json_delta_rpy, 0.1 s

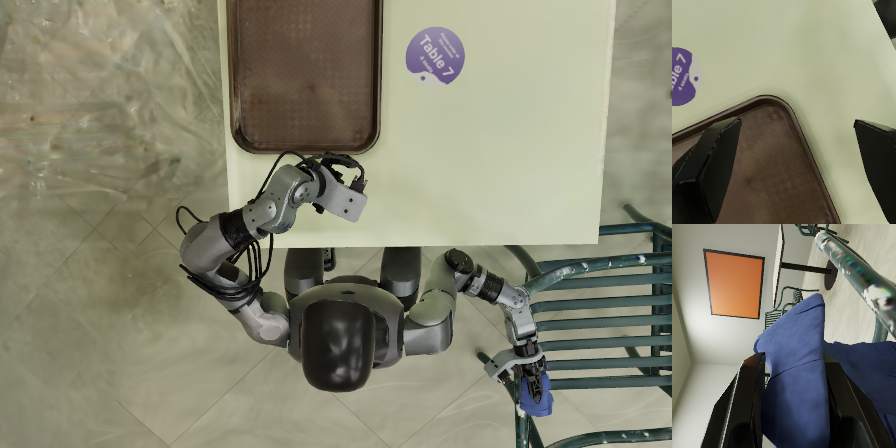R -211 -396 144, -96 -26 -5, 1 13 -99, 22. L 251 10 254, -10 -49 -87, -91 40 -12, 65. Camera 439 -4 1361, -23 3 -97, 2 -100 -3

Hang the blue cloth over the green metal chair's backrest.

{"right": {"position": {"x": -1.0, "y": 8.0, "z": -0.1}, "rotation": {"roll": -1.1, "pitch": -0.2, "yaw": -0.4}, "grip": 0.00}, "left": {"grip": 0.81}}
